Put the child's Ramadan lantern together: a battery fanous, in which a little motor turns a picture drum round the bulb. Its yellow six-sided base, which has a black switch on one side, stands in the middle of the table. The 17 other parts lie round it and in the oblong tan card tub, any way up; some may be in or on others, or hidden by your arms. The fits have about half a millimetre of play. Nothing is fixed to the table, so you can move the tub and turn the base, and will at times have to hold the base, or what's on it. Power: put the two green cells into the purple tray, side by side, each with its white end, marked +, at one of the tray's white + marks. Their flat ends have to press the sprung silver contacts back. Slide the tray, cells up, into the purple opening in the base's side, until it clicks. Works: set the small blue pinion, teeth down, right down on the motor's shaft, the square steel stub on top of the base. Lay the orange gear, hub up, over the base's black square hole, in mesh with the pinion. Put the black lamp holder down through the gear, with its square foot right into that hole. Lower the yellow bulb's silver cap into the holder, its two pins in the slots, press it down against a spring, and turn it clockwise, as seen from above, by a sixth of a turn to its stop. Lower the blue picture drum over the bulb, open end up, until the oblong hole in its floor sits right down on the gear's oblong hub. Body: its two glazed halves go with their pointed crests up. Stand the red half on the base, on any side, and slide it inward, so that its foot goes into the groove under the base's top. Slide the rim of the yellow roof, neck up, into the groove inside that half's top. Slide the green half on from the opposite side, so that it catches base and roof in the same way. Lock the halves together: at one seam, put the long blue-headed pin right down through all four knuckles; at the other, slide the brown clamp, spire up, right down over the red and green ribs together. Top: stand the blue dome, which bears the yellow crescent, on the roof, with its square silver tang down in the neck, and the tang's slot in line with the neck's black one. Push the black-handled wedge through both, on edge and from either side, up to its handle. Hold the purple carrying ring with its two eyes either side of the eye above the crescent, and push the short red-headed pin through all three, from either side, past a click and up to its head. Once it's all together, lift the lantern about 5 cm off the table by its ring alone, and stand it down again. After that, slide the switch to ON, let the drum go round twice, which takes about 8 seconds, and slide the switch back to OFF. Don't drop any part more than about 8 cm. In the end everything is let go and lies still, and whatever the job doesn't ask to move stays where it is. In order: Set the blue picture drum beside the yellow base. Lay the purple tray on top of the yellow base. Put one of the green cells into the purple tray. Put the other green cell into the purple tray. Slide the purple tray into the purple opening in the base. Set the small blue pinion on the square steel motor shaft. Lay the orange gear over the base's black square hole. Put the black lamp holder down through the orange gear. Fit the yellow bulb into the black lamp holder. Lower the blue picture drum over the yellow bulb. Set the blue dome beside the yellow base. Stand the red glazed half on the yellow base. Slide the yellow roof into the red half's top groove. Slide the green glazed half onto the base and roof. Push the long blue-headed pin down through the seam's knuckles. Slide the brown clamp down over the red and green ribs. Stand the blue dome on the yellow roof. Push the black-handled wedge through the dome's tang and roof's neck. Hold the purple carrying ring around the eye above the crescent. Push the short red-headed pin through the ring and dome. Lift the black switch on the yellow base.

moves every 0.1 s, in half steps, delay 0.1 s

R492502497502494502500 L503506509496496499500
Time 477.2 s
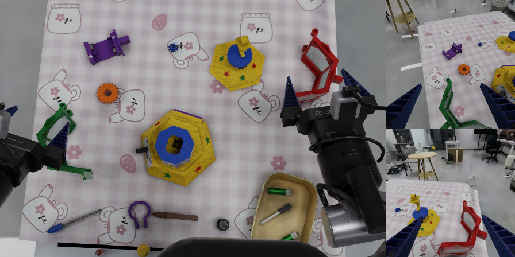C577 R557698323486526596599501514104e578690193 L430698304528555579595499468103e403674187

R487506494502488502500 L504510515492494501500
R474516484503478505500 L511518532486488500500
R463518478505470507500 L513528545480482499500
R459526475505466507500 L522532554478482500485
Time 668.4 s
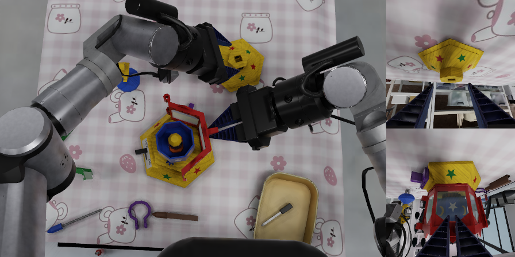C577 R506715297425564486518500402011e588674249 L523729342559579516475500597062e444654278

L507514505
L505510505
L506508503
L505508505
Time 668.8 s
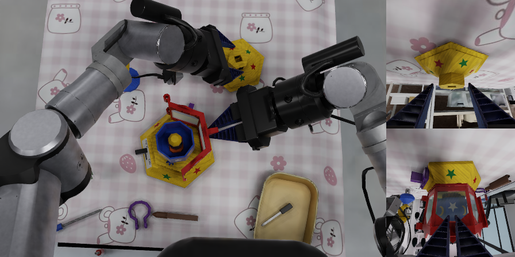C577 R506715297425564486518500402011e588674249 L525733342559579516474500597062e449656278

L505506505
L506506503
L504504503
L504502503
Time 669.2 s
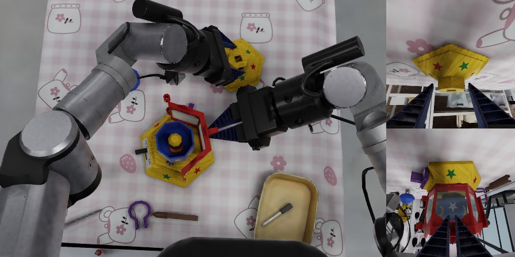C577 R506715297425564486518500402011e588674249 L526734343559579516474500597062e452656277

L503502505
L504502503
hold
L500498502500500502460
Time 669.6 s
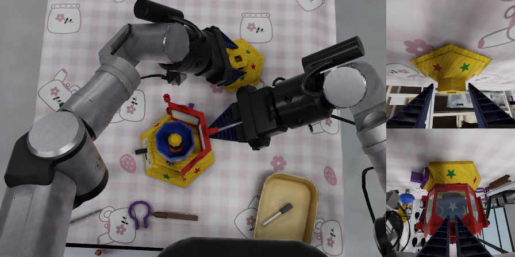C577 R506715297425564486518500402011e588674249 L527735343559579516474500597062e455657277

L500498502500500500460
L500498502500500500460
L498500502500498500460
L500500500500500500460
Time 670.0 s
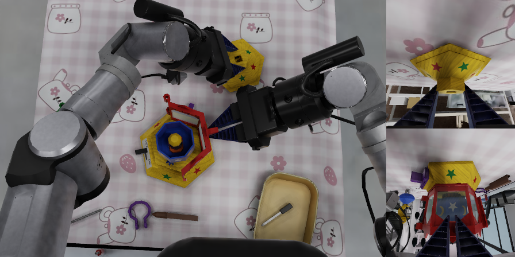C577 R506715297425564486518500402011e588674249 L527735343559579516474500596042e455656277

L498500500500500500460
hold
hold
hold
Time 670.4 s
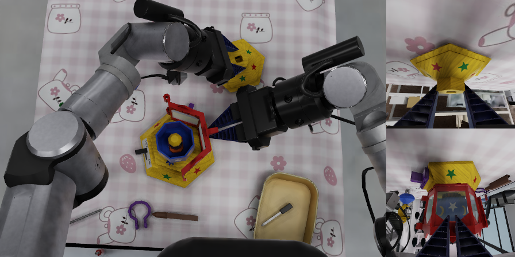C577 R506715297425564486518500402011e588674249 L527735343559579516474501596042e455656277

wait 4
L500492500
L500484500
L496460501500506502490
L490440500500508502490
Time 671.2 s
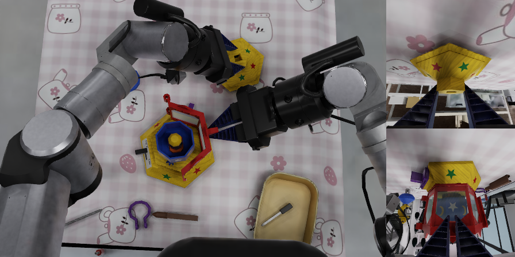C577 R506715297425564486518500402011e588674249 L526732343559580515474501597042e452655278

L477414502497514504490
L468404497495520505490
L467392505495520503490
L461394504493520505490
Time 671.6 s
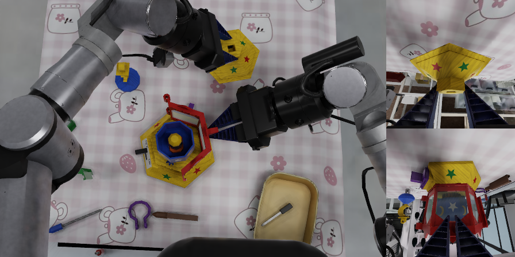C577 R506715297425564486518500402011e588674249 L521718342557582507483503598042e448647281

L456414487491522505490
L452436470491524505490
L450468458491522505490
L457480453494520501490
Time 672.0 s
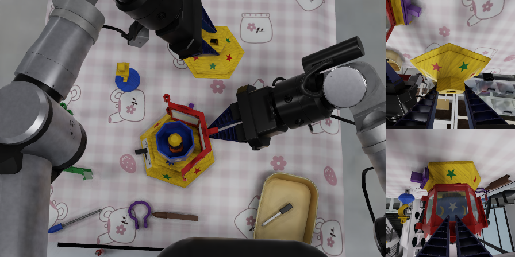C577 R506715297425564486518500402011e588674249 L510701337553584491502510600042e449636283

L461492443492522501490
L462484443492520499490
L462474445494518497490
L460472447496518497490
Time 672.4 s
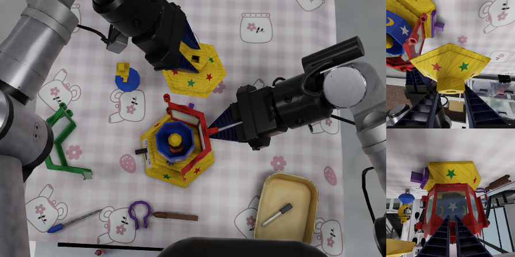C577 R506715297425564486518500402011e588674249 L501697327550584479516515598042e438636283

L479482466498514498490
L470468459501514492490e446506485
L453448440504518486490
L454466436508514487490
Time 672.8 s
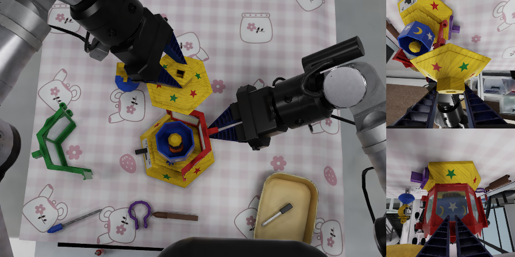C577 R506715297425564486518500402011e588674249 L495693319550582474526515595042e428636281

L470492432510510487490
L482502448508508491490
L488516451505504495490
L494526450505502495490
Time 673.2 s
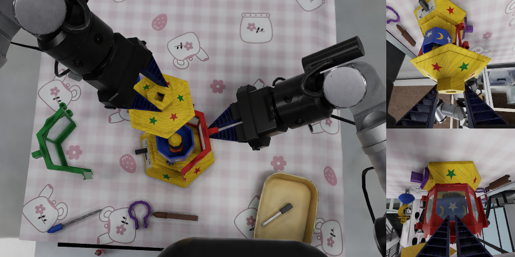C577 R506715297425564486518500402011e588674249 L486689307554580475533507594042e409637272

L490532450503502496490
L494524461
L499520469504502499490
L502516478
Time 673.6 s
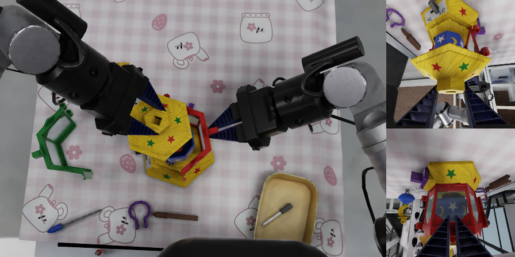C577 R506715297425564486518500402011e588674249 L485696297556579477534503594042e401639265

L501514482
L500512486
L502510488502500498490
L502508490
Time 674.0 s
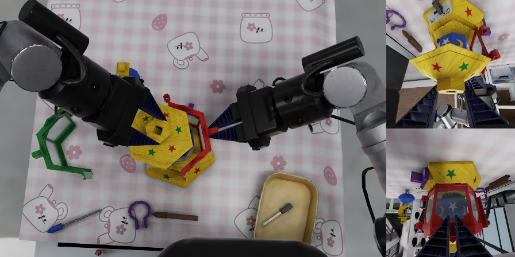C577 R506715297425564486518500402011e588674249 L485698294557579478535502594042e399640263

L500506490
L501504494
L502504498
L504506499
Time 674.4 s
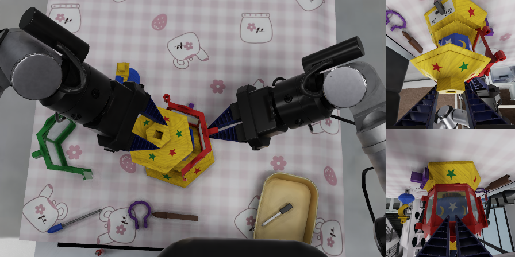C577 R506715297425564486518500402011e588674249 L485700292557579478535501594042e397641262

L509508497
L507506497
L502502498
L500500498
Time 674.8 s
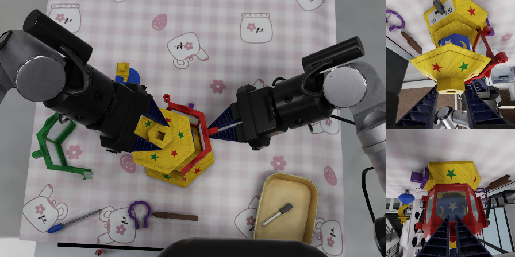C577 R506715297425564486518500402011e588674249 L486701292557579479534501594042e398641262

hold
hold
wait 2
L506502503
L512506504
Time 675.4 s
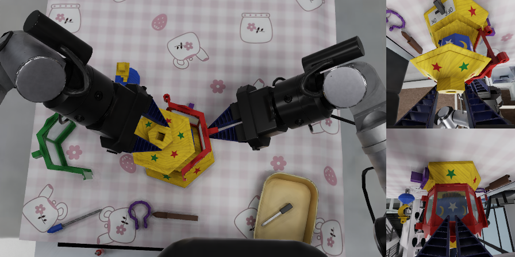C577 R506715297425564486518500402011e588674249 L486701292557579478535501594042e398642262

L518508503
L517506505
L514504504
L512502504
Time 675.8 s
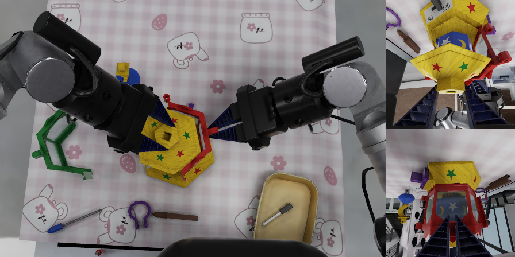C577 R506715297425564486518500402011e588674249 L489703292557579478535501594042e400643263

L512500504
L512500504
L506500503
L506500503
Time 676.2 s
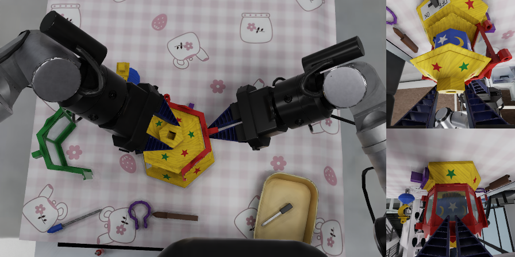C577 R506715297425564486518500402011e588674249 L491703293557579478535501594042e401643264

L510500504
L510500504
L504500503
L504500503
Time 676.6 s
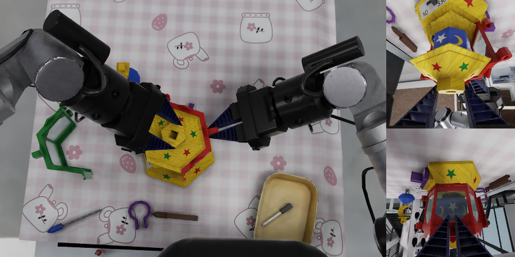C577 R506715297425564486518500402011e588674249 L492703293557579478535501594042e402644265

hold
hold
hold
hold
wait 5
